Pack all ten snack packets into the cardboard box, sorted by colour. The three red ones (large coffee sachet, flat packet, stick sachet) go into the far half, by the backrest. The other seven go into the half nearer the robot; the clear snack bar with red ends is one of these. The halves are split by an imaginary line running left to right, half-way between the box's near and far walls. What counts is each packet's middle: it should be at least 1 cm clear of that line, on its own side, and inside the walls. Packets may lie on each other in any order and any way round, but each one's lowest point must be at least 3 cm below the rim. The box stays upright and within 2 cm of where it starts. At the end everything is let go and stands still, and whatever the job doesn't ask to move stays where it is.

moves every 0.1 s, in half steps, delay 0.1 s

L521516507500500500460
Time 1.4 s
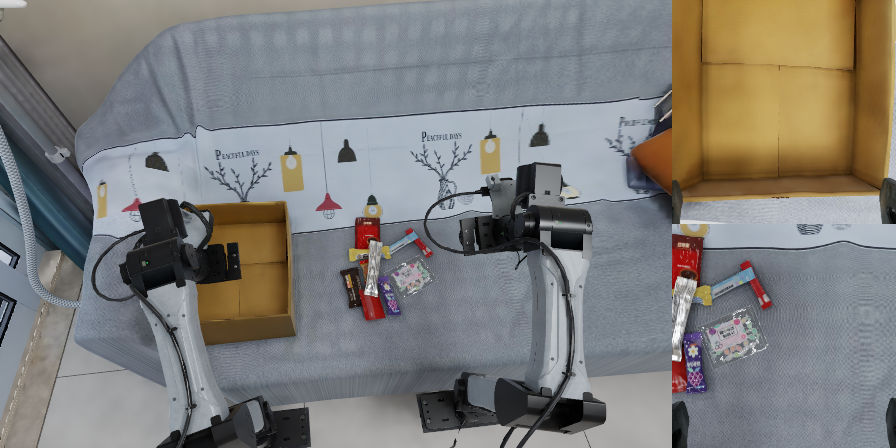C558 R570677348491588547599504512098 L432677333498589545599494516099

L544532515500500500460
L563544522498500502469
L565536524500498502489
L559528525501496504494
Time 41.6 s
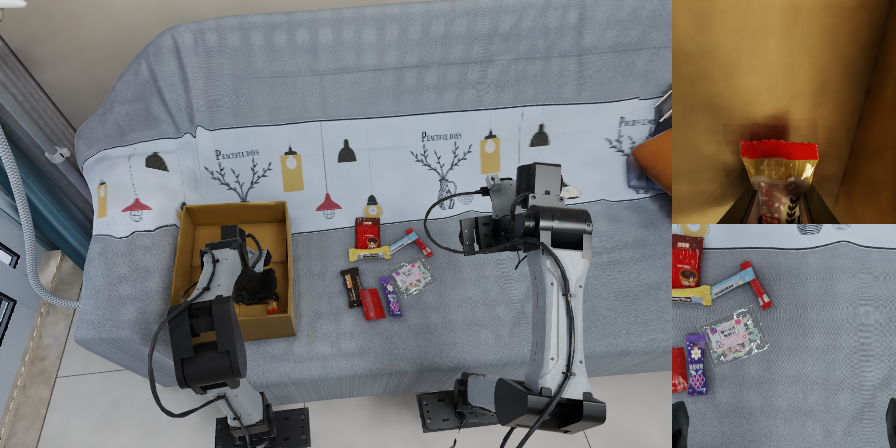C558 R570677348491588547599504512098 L452738339534594502593466516021

L497488504
L496488501
L496486501506500501525
L496482501506500501525
L490456500506502503514
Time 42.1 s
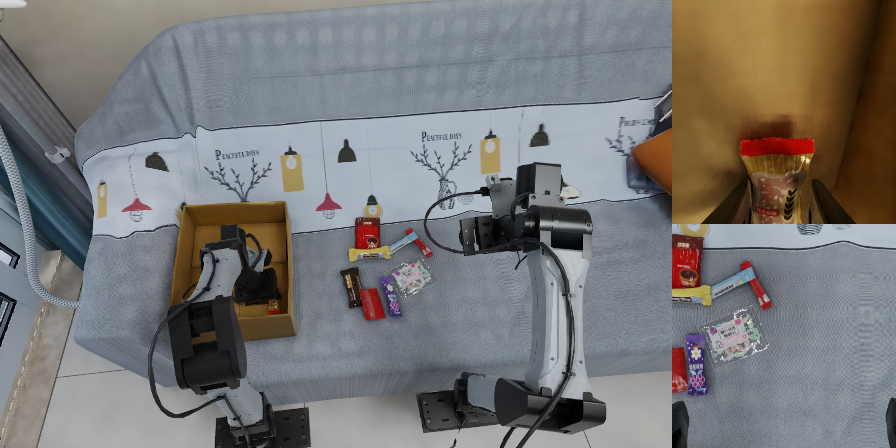C558 R570677348491588547599504512098 L453737340536593503592464516037

L480436499505502507500
L474394498511514510500
L470360498519526511500
L471350492522538513500
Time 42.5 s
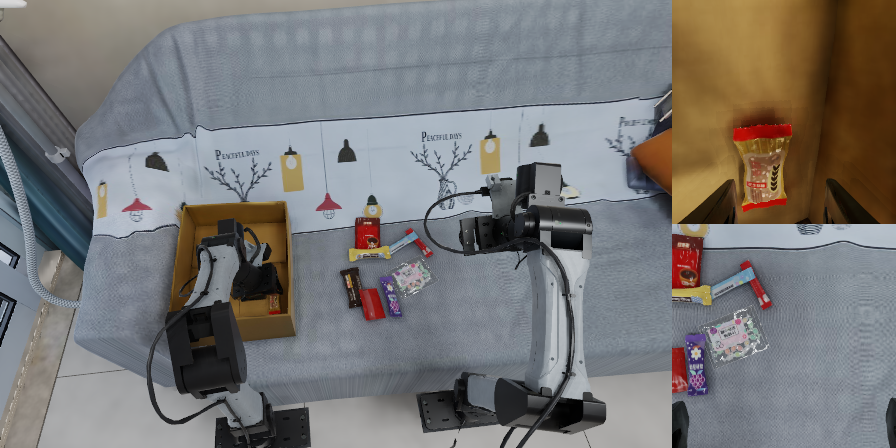C558 R570677348491588547599504512098 L452729342536593506592464512044

L477358480520544515500
L489376476516548517500
L497388477515548519500
L517404484517548519500
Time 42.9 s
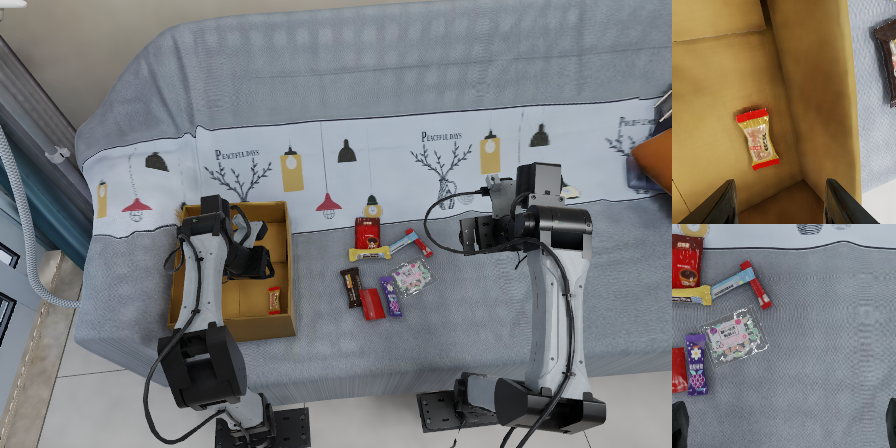C558 R570677348491588547599504512098 L450709344534593514594467489044

L533416493519548519500
L555440500518550517500
L559458509515548519500
L558482517509546518500
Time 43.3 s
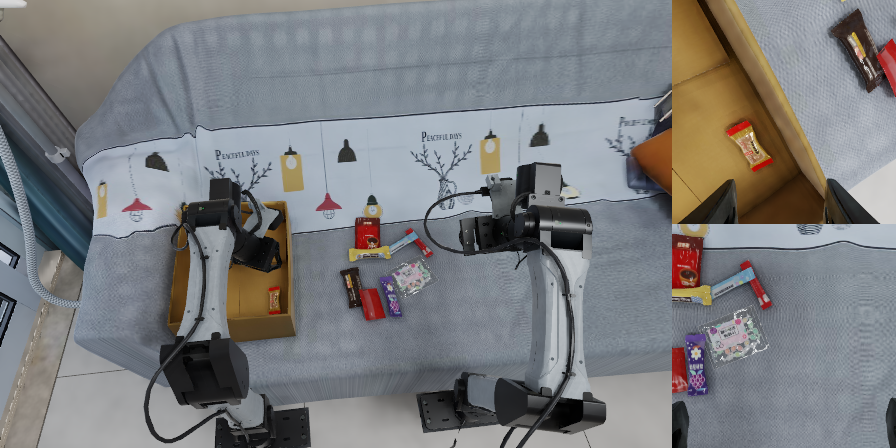C558 R570677348491588547599504512098 L458698346533593515590475464044

L557498525505546519500
L554518532501546520500
L552530534501546520500
L550532534503546521500
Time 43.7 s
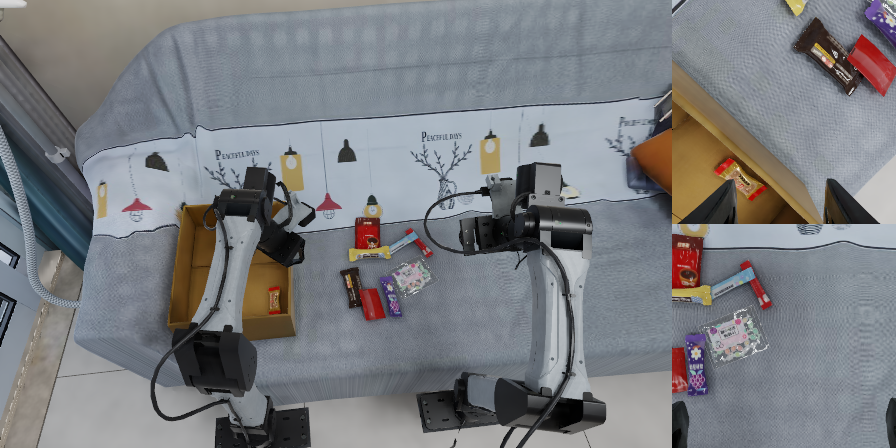C558 R570677348491588547599504512098 L470698350532594511579480442044

L549530538505546521500
L548532544507548519500
L550534546508548517500
L548538544508546517500
